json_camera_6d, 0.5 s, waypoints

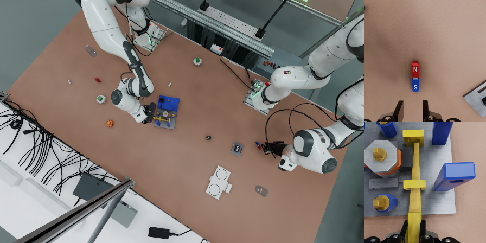R -215 -30 959, 28 24 93, -22 96 -19, 17. L 539 153 871, -10 -4 99, -91 41 -8, 27. Camera 971, -1 -19 -98
{"right": {"position": [-0.215, -0.030, 0.959], "rotation": [0.934, 0.153, -0.323, -0.221, 0.958, -0.185], "gripper": 0.017}, "left": {"position": [0.539, 0.153, 0.871], "rotation": [0.406, 0.911, 0.080, -0.908, 0.411, -0.078], "gripper": 0.027}}

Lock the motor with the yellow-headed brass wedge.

{"right": {"position": [-0.205, -0.027, 0.961], "rotation": [0.932, 0.135, -0.337, -0.205, 0.962, -0.181], "gripper": 0.000}, "left": {"position": [0.539, 0.153, 0.871], "rotation": [0.405, 0.911, 0.080, -0.908, 0.411, -0.077], "gripper": 0.027}}
